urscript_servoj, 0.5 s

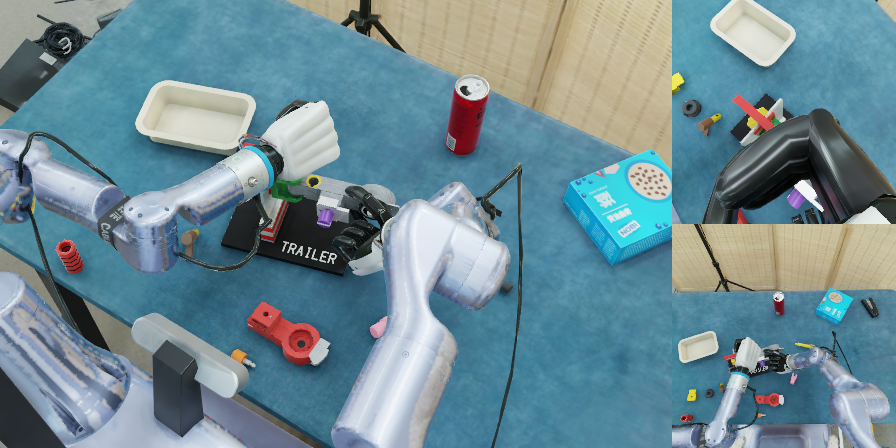R joints 96 -93 -15 -47 -157 34 -89, 476 71 131, 68 73 1, 2 -1 -100, 31, tips -24 93 114, -43 116 139, -31 76 72, -48 78 65, -63 79 55. L joints -42 -105 -49 -120 22 78 -202, 450 154 224, 28 43 -86, 85 -53 1, 19, tips 8 96 110, 30 112 138, 28 79 84, 44 75 72, 59 76 62. Camera -125 -304 1135, 46 31 -83, 55 -83 0
servoj([1.6840, -1.6283, -0.2651, -0.8126, -2.7409, 0.5875, -1.5493]) # right
rq_move(180) # right
set_thumb([-0.024, 0.093, 0.114]) # right
set_index([-0.043, 0.116, 0.139]) # right
set_middle([-0.031, 0.076, 0.072]) # right
set_ring([-0.048, 0.078, 0.065]) # right
set_little([-0.063, 0.079, 0.055]) # right
servoj([-0.7363, -1.8356, -0.8559, -2.0982, 0.3765, 1.3582, -3.5298]) # left
rq_move(209) # left
set_thumb([0.008, 0.096, 0.110]) # left
set_index([0.030, 0.112, 0.138]) # left
set_middle([0.028, 0.079, 0.084]) # left
set_ring([0.044, 0.075, 0.072]) # left
set_little([0.059, 0.076, 0.062]) # left

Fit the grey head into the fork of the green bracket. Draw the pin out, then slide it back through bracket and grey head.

servoj([1.6860, -1.6267, -0.2647, -0.8183, -2.7402, 0.5828, -1.5495]) # right
rq_move(255) # right
set_thumb([-0.024, 0.093, 0.115]) # right
set_index([-0.043, 0.117, 0.139]) # right
servoj([-0.7228, -1.8502, -0.8334, -2.0681, 0.4071, 1.3341, -3.5474]) # left
rq_move(255) # left
set_thumb([0.008, 0.096, 0.111]) # left
